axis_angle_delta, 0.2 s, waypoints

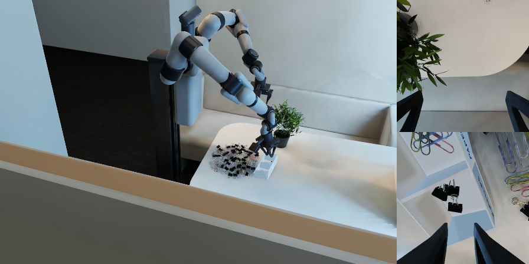R 460 -21 58, 21 1 -98, -83 52 -18, 28. L 341 192 224, -2 2 -100, -100 -3 2, 89. Base. Camera 643 -1595 1248, -27 78 -56, 94 33 0

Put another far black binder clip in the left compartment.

right position: -0.6 -0.9 0.7; rotation: 0.09 0.17 -0.98 7.3; gripper: 2.7
left position: 0.0 0.0 0.0
base: 0.0 0.0 0.0
